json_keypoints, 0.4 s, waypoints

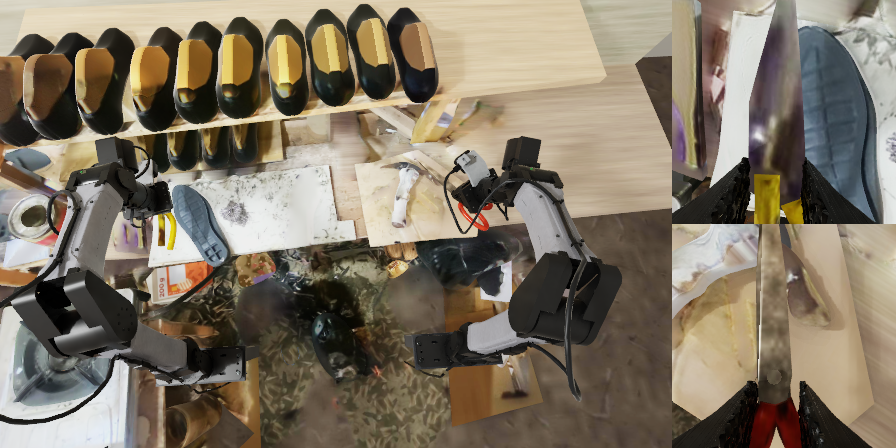R 376 -351 86, 34 27 -90, 54 -84 -5, 27. L 376 395 100, 17 10 -98, 24 -97 -6, 31. Camera 67 -20 878, 30 -2 -96, -6 -100 0
{"right": {"points": [335.4, -383.4, 194.4, 363.7, -331.4, 87.5, 389.1, -370.8, 85.3]}, "left": {"points": [356.0, 383.1, 217.9, 382.5, 370.7, 98.8, 370.4, 419.7, 101.7]}}

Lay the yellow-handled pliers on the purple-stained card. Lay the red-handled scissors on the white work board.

{"right": {"points": [332.9, -233.3, 208.3, 370.8, -188.2, 103.2, 383.3, -203.8, 103.0]}, "left": {"points": [364.0, 524.5, 194.3, 394.3, 521.5, 77.8, 389.7, 541.0, 77.9]}}
